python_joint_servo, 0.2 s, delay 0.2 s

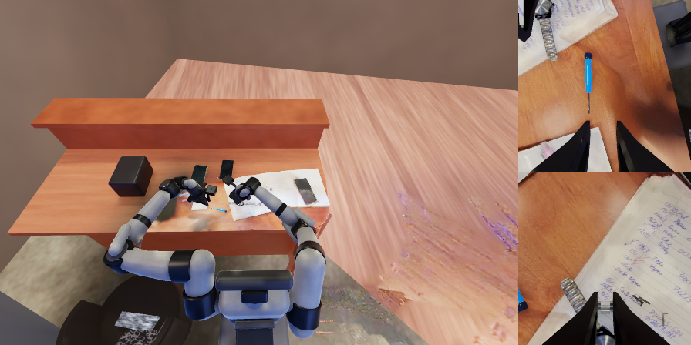R joints -41 6 -42 -92 44 75 5, 505 101 37, 31 39 -87, 78 -63 0, 12. L joints -45 71 -38 -108 12 4 -83, 435 226 100, -11 -41 -91, -97 25 0, 21. Camera -121 0 1042, 62 -2 -79, -2 -100 2
right.servo_j([-0.715, 0.102, -0.740, -1.604, 0.766, 1.309, 0.086])
right.gripper.move(0.012)
left.servo_j([-0.791, 1.235, -0.655, -1.885, 0.209, 0.074, -1.448])
left.gripper.move(0.021)

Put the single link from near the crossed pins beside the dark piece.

right.servo_j([-0.727, 0.139, -0.726, -1.638, 0.780, 1.317, 0.076])
right.gripper.move(0.007)
left.gripper.move(0.022)
